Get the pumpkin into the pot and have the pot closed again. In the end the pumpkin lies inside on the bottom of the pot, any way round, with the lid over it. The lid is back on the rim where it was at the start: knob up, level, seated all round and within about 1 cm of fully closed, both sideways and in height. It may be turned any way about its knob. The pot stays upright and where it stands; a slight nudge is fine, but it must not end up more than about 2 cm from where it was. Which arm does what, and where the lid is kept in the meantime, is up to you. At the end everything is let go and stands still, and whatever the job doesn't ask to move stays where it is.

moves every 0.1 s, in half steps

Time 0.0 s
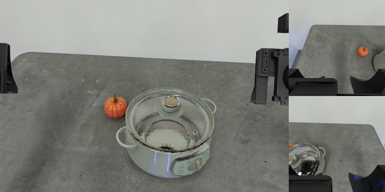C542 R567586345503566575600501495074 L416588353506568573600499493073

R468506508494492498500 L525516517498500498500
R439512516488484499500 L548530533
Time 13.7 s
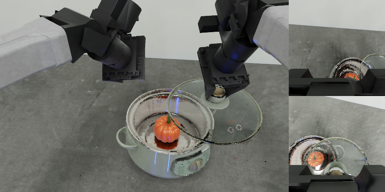C542 R541598359492589546599500516041 L489595372522568570598483486052

R440498509500486498490 L443502525498486500507
R436498510500484500490 L439500528498484500507
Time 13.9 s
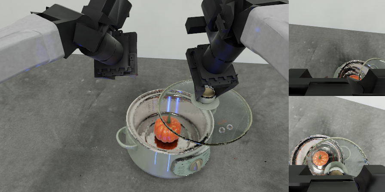C542 R536598359490589544598501521041 L485594374519568571598483489056

R428496510498482498490 L429498528498482500505
R444496509500486500490 L445500523498486500500
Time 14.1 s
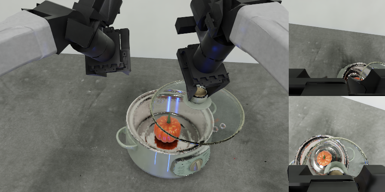C542 R530598359488590543597500526041 L479593377516568572598483494059

R442500509500486500490 L443500523498486500508
R440502509500484500490 L437502526496486500508
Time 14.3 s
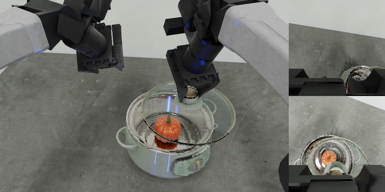C542 R525598359486590542595501530041 L475592379513568572599483497064

R430504510500482500490 L430500530496484500500
R446504507500486500490 L445500525498486500500
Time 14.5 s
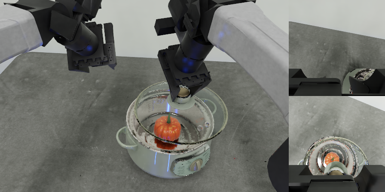C542 R520599359484590541594501534041 L468592381509569572599484503067

R468512506500492498490 L455492525500488498507
R490516509 L461488522502490498507
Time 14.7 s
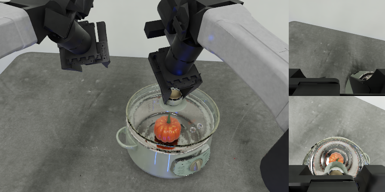C542 R516599358483590540593501537041 L464593382506570572599485506071

R499520512 L461484524502490496505
R501526512 L459480526504490496500
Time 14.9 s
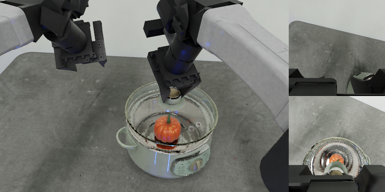C542 R516599359482589541593501537041 L460593383504570572598485510074

R502532504498500498490 L469480524504492496500
R506530502 L479482521504494496500
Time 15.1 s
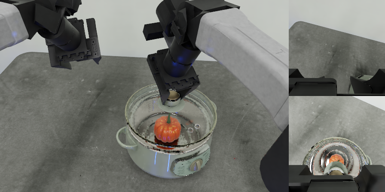C542 R516602359482590540593501537041 L457592385502570572598485512074

R506520502 L493484516
R506516502 L499488512
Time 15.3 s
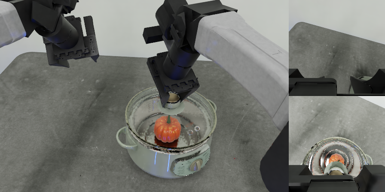C542 R516603359483590540593501537041 L456591385501569572598484513074

R504516504 L505492510
R506518500 L505492510
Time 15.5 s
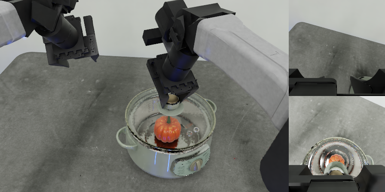C542 R515605360483590540593501537041 L456591385501569572598485513074

R506518500 L505494510
R504516500 L505492510
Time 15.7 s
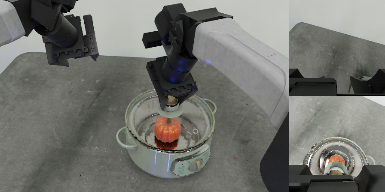C542 R515607360483590540593501537041 L456590386501569573598484513074

R506508498 L504496508
R508502498 L504504506
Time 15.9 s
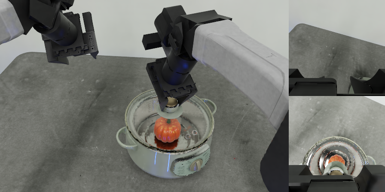C542 R515608360483590540593501537041 L456589386502568574598483513074

R508500498 L504508504
R508500496 L502510504
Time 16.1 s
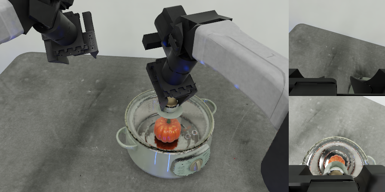C542 R515608360482590540593501537041 L456589386502568574598483513074

R506500496 L502510504
R506500496 L502512504
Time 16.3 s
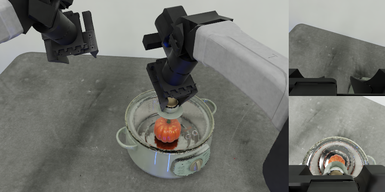C542 R515608360482590540593501537041 L456588386502568574598483513074

R504500498 L502512504
L502512502
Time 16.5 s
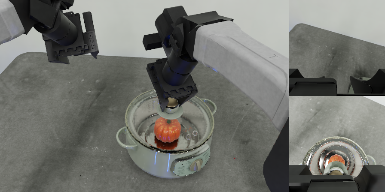C542 R515608360482590540593501537041 L456589386502568573598483513074

L500508502
hold
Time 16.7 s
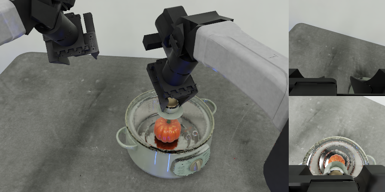C542 R515608360482590540593501537041 L456590387502568573598483513074

hold
R502498500500500498525
R502498500500500498525
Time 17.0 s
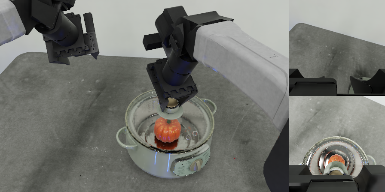C542 R516607360483590541593501537051 L456590387502568573598483513074

R502498500500500498524
R500502500498500498505
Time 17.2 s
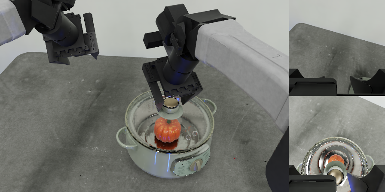C542 R516606360483589541593501537067 L456590387502568573598483513074

R500508502
R498508502
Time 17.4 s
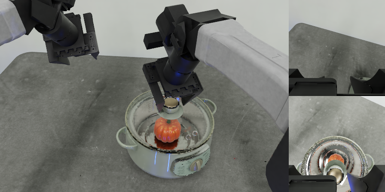C542 R516607359483590541593500537067 L456590387502568573598483513074

R496506506
R496494506
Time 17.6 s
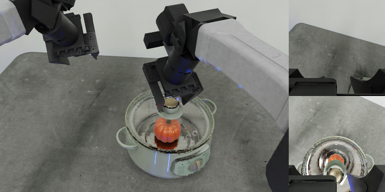C542 R516606359483590541593500537067 L456590387502568573598483513074

R498484506
R500466500498498500507
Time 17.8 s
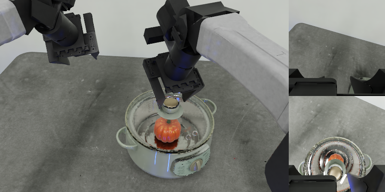C542 R516602359483590541593500537068 L456590387502568573598483513074

R502454494498498500507
R503442486
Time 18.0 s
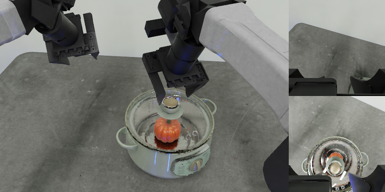C542 R517596357483590541593500537074 L456590387502568573598483513074

R505432480
R501462488
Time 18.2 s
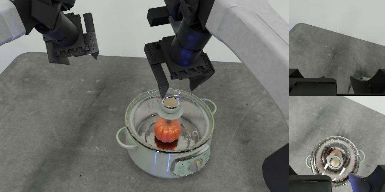C542 R518589355483589542593501537074 L456590387502568573598483513074

R496492502
R496518504
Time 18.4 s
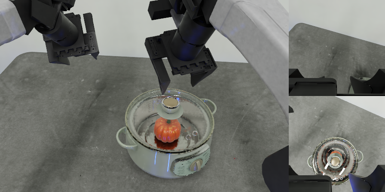C542 R518587355482589543593501537074 L456590387502568573598483513074

R496522504494498498500
R494520504494498498500
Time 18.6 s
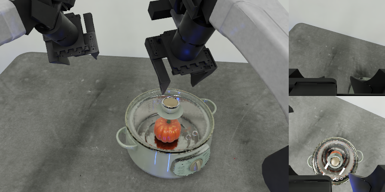C542 R518587355482589543593501537074 L456590387502568573598483513074

R494520504494498498500
R496518504
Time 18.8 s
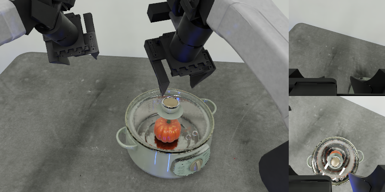C542 R518589355483590541593500537074 L456590387502568573598483513074

R498510502
hold
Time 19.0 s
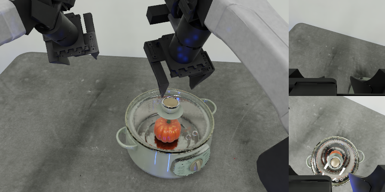C542 R518590355483590541593500537074 L456590387502568573598483513074

hold
hold
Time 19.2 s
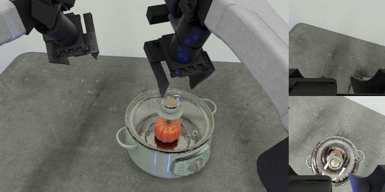C542 R518590355483590541593500537074 L456590387502568573598483513074

hold
hold
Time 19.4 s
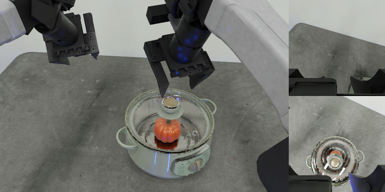C542 R518590355483590541593500537074 L456590387502568573598483513074

hold
hold
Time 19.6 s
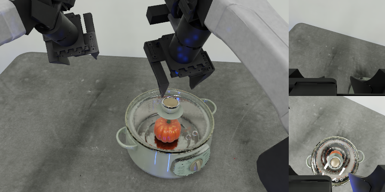C542 R518590355483590541593500537074 L456590387502568573598483513074

hold
hold
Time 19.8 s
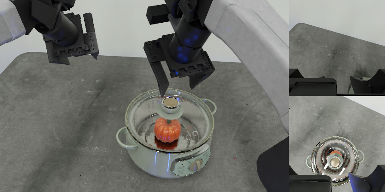C542 R518590355483590541593500537074 L456590387502568573598483513074

hold
hold
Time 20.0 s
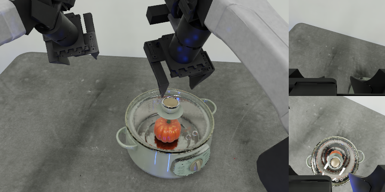C542 R518590355483590541593500538074 L456590387502568573598483513074

done
